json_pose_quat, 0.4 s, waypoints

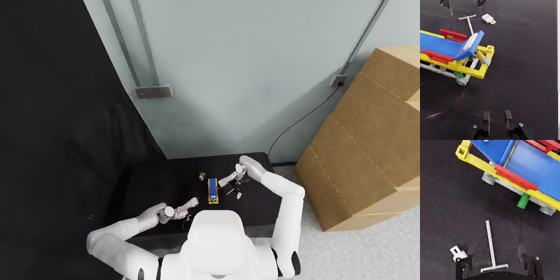R 483 -149 67, -4 26 -96, 90 43 8, 67. L 336 80 53, 25 -73 -64, -94 -33 0, 24. Camera -58 14 1181, 67 -3 -74, -7 -100 -3
{"right": {"position": [0.483, -0.149, 0.067], "rotation": [0.088, -0.525, -0.840, -0.100], "gripper": 0.067}, "left": {"position": [0.336, 0.080, 0.053], "rotation": [0.247, 0.738, -0.525, 0.346], "gripper": 0.024}}

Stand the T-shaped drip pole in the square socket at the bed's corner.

{"right": {"position": [0.490, -0.169, 0.059], "rotation": [-0.002, -0.474, -0.880, 0.000], "gripper": 0.066}}
